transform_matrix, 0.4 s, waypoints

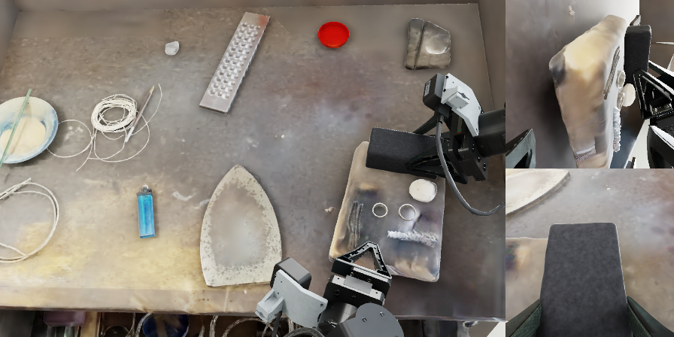R 496 -126 66, 8 84 -54, 97 -20 -17, 49. L 315 -44 69, 84 -27 -46, 42 -20 88, 75. Camera 16 15 882, 48 9 -87, 5 -100 -8
right matrix: 0.249 0.965 0.079 0.496 0.511 -0.200 0.836 -0.126 0.823 -0.168 -0.543 0.066; gripper: 0.049
left matrix: 0.328 0.423 0.844 0.315 0.943 -0.196 -0.269 -0.044 0.051 0.885 -0.464 0.069; gripper: 0.075

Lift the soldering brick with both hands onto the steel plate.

right matrix: 0.237 0.969 0.068 0.496 0.517 -0.186 0.836 -0.126 0.823 -0.163 -0.545 0.066; gripper: 0.004
left matrix: 0.265 0.386 0.884 0.314 0.964 -0.120 -0.237 -0.051 0.014 0.915 -0.404 0.062; gripper: 0.076
